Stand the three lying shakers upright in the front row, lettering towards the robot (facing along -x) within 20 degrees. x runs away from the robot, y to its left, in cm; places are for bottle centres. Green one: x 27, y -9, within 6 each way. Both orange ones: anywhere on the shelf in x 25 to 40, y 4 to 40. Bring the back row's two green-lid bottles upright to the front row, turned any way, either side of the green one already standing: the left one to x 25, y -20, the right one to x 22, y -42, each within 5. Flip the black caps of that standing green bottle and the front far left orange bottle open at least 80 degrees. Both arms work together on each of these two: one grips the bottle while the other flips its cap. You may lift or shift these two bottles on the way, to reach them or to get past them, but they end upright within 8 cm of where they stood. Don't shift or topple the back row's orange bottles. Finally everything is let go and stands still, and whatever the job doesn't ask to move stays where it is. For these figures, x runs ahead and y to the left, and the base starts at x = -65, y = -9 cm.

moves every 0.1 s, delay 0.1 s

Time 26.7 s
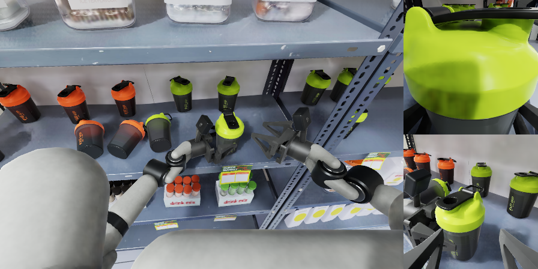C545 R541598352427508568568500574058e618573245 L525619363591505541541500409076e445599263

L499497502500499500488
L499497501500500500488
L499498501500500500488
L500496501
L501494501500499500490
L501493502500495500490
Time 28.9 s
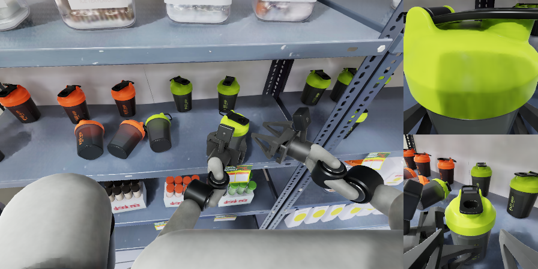C545 R541599352427508568568500574058e618573245 L529618366546505589589499454075e465609249

L498498501
L499498501
L500498500
L500498500
L500498500
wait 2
R498499502
R497498503500499500500
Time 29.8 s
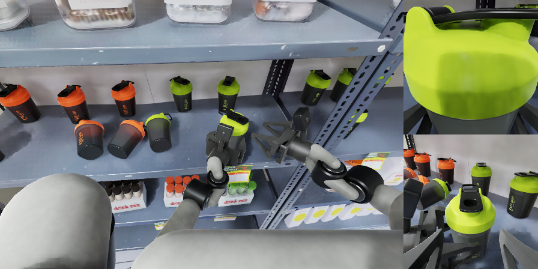C545 R541598352427508567568500574058e617574245 L528618367546504589589500454075e465609249

R493497508501497500500
R490497511501496500500
R487496512501496500500e493507514
R486494513501497500500e493505515
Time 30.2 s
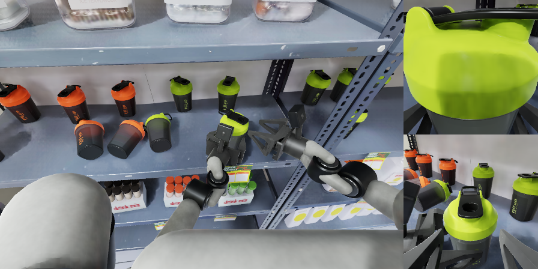C545 R538598355424507565565500576058e615577248 L528618367546504589589500454075e465609249

R487496512
R487496511
R487499509
R488498508
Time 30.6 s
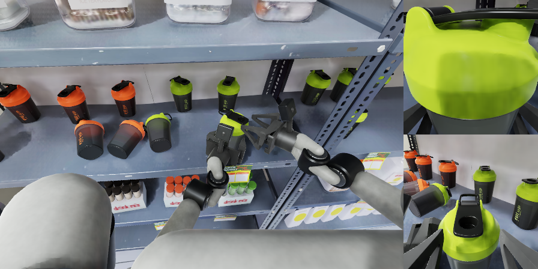C545 R533598360424507565565500576058e612580252 L528618367546504589589500454075e465609249

R492498506
R494498503
R497500501500499500495e500497504
R497500500500499500495e501496503
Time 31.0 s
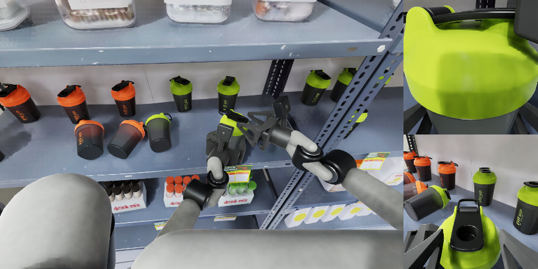C545 R531598361424507564564500577057e611581254 L528618367546504589589500454075e465609249

R499499500500499499494
R500498500501499499494
R500499500500500500494
R500499500500500500494
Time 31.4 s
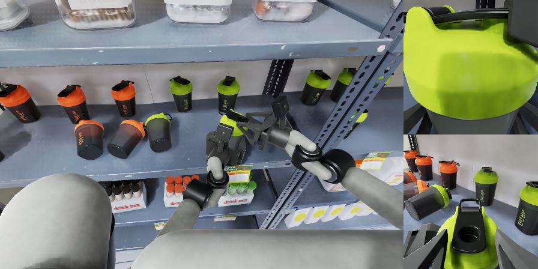C545 R531598362423507564564500577048e611581255 L528618367546504589589500454075e465609249

R500500499500500500494
R500499499500500500494
R500499500500500500494
R500499500500500500494
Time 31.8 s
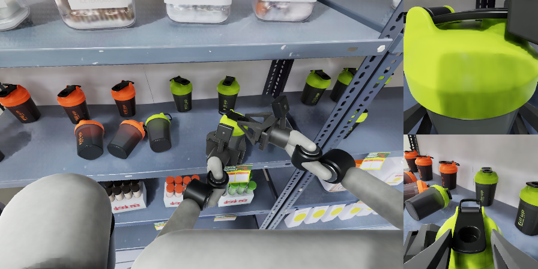C545 R531598362423507564564500577038e611581255 L528618367546504589589500454075e465609249

R500499500500500500494
R500499500500500500494
R500499500500500500494
R500499500500500500494
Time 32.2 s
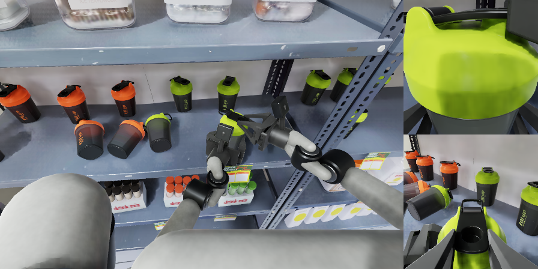C545 R530598361423507563564500577033e611581255 L528618367546504589589500454075e465609249

R500499500500500500495
R500499500500500500495
R500498500500500500507
R500497500
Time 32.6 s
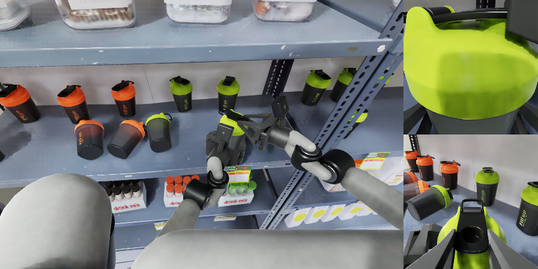C545 R530598361423507563564500577033e611581255 L528618367546504589589500454075e465609249

R499493501
R499490502
R497485504499500499500
R495480505499500498500e506486511
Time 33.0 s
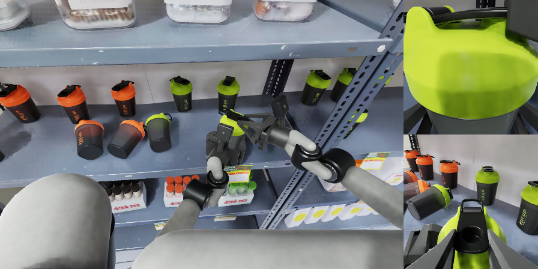C545 R530598362423510563564501577033e611579256 L528618367545504589589500455075e465609249

R492474508499500497500e505484516
R490471511499500497500
R486470514499500496500 L503500499
R483472515499500496500 L505500497
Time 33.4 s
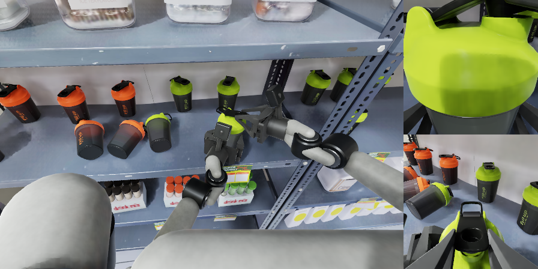C545 R527593365424519562564501577033e612575262 L526618368543504590590500456075e465609249

R482478517497501494500 L506499496
R482485517495501493500e491487531 L506499497
R482489515494500493500e490486530 L504499498
R484492513494499493500 L504498498
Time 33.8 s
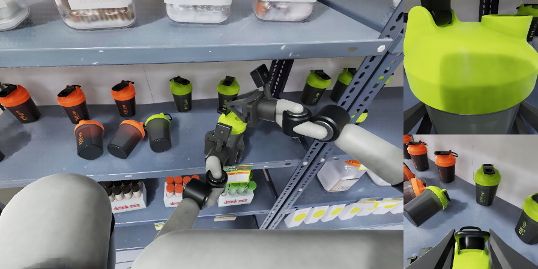C545 R521588370427532561564500577033e609572272 L527618368544504590590500456075e465609249

R487493510497500495500 L502498499
R491494507499500497500
R494493503
R496493501
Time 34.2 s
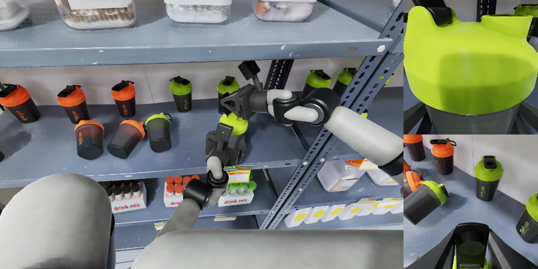C545 R518588373429539559564500577033e606570278 L528618367545504589589500455075e465609249

R497493501501500501529
R497494501501500501529
R498495501501500501518 L497500502
R499497501 L496499502
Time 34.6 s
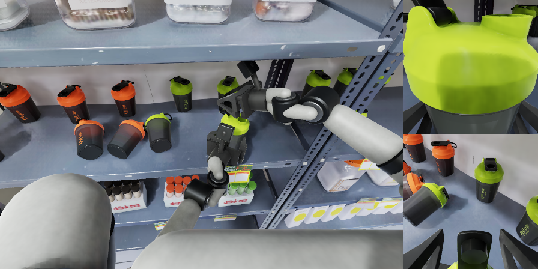C545 R517587373429538559564500577060e606570278 L529618367546504589589500454075e465609249

R499498500 L497499502
R499498500 L498499501
hold
R503499497
R506499495
R514499488
R520501485
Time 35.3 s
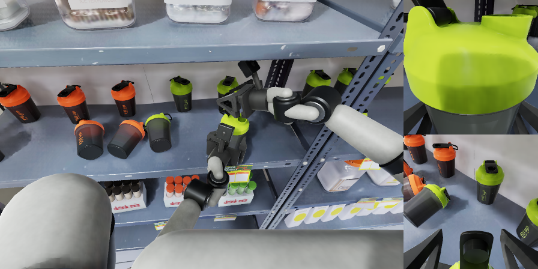C545 R519586371428537559564500577061e608569277 L529618367546504589589500454075e465609249

R517504487
R513505489
R511502489e512482491
R511501490e512480492
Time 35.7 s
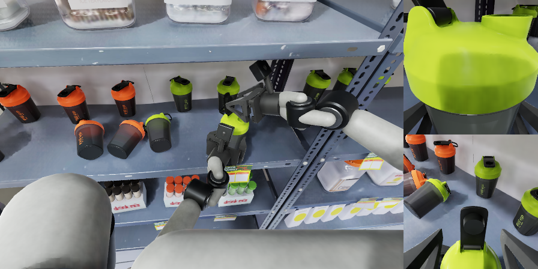C545 R525585367429536560564500577061e613565272 L529618367546504589589500454075e465609249

R510503492
R507500494
R506501494
R507501494
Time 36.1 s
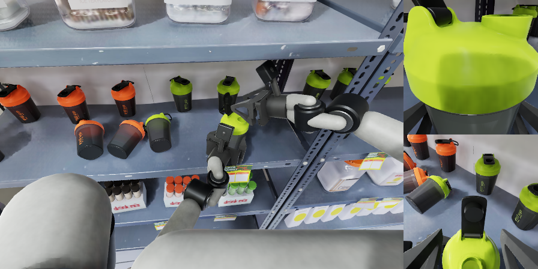C545 R527586365429537559564499577061e616560270 L528618367546504589589500454075e465609249

R507502494e506483496
R506502495e506482497
R504502497
R504500500
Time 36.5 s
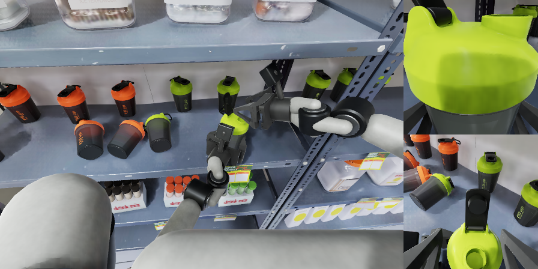C545 R528586362428537559563500577061e618556268 L528618367546504589589500454075e465609249

R503499500
hold
hold
hold
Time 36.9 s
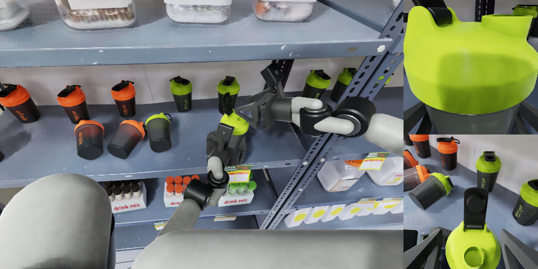C545 R529586362428538559564500577061e618555268 L528618367546504589589500454075e465609249

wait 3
R503501498 L500499500500500500516
R506504496500501500500 L500499500500500500516
R514510492500504500506 L500499500500500500512
R519517487499506501506
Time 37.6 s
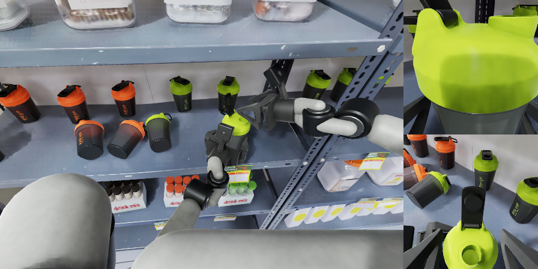C545 R532587362430537561566499575063e619553266 L528618367546504589589500454089e465609248

R523524486499507500510e508482486 Le509501494
R525528487499508500507e506483488 Le510502493
R517521490499505500500 L502499499
R518520497501507499508 L501499497
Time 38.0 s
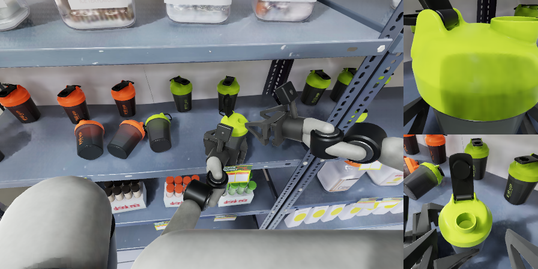C545 R540595357435536567573502569072e621549261 L528618367545504589589500455089e467610247

R518527497501510500507 L498499495
R515525497499508500500 L498499495
R512527499499509501512 L494502486
R514528504502512502512 L489502477e496500473
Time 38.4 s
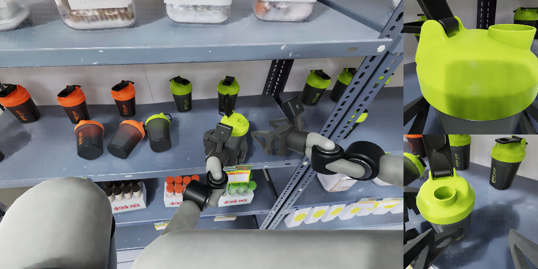C545 R547603357445534576581500559083e621553259 L527616365545503589589500455089e466610245

R509522501501508501507e495515500 L492504482e500500477
R506521503500509502500e494517501 L491507480
R510517513503513502500 L488502475
R509518522504514503500 L488501477
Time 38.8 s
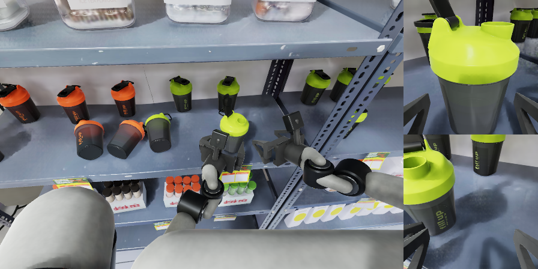C545 R552613360458531585590501544089e618562259 L523616357545503589589500455089e464610237

R506523523502514504500 L492506483
R503515530502511504500 L495502492
R499509533502507504500 L498500497
R498505530502504503500e477531505
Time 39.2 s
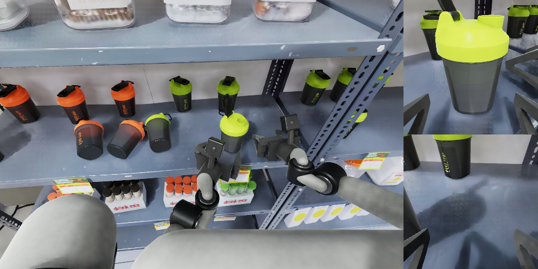C545 R555622371472528592596505528089e611576261 L521617353546504589589500454089e461609232

R495498533502500501500e478526508
R492497534501497501500
R491503533499496500500
R493496522
